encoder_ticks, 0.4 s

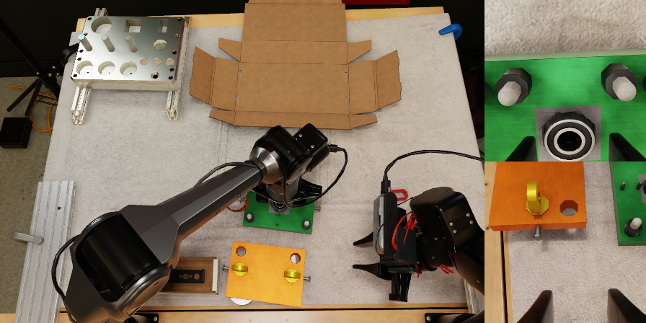R joints 28 47 -25 47 -32 -47, 128 -124 117, 8 64 -77, 99 -13 -1, 32. L joints -47 109 -75 62 1 -40, 253 8 45, -1 0 -100, -14 -99 0, 41. Camera 11 33 853, 37 6 -93, 0 -100 -7
2362,2582,1765,2585,1688,1512,32,1516,3283,1192,2753,2056,1590,41

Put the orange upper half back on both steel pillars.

2362,2582,1765,2585,1688,1512,32,1516,3259,1158,2812,2056,1590,41
